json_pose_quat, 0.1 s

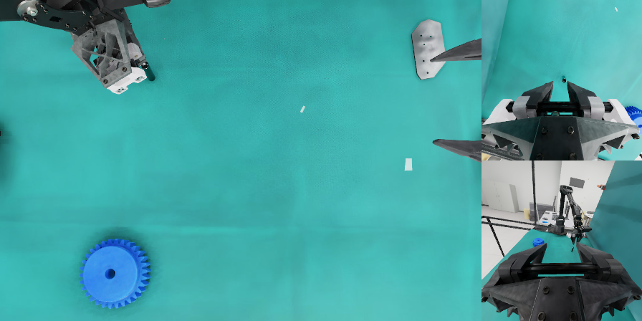R 0 -182 298, 0 100 -3, 98 1 18, 70. L 148 157 90, 14 -30 -94, -91 -42 0, 31. Camera -133 2 686, 20 1 -98, 0 -100 -1
{"right": {"position": [0.000, -0.182, 0.298], "rotation": [0.447, -0.460, -0.551, -0.534], "gripper": 0.070}, "left": {"position": [0.148, 0.157, 0.090], "rotation": [0.090, 0.829, -0.533, 0.144], "gripper": 0.031}}

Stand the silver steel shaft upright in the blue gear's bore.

{"left": {"position": [0.143, 0.154, 0.079], "rotation": [0.090, 0.829, -0.533, 0.145], "gripper": 0.030}}
